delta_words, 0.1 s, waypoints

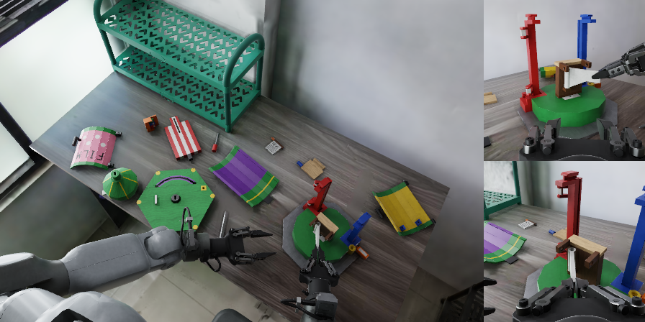R 195 979 333, 13 45 88, 99 -4 -13, 6. L 76 1009 350, 95 26 15, 16 0 -99, 52. Camera 1073, 0 86 52, 100 0 0

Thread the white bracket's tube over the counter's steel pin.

R right 8 down 2 ccw 8 close 6 L down 1 open 1
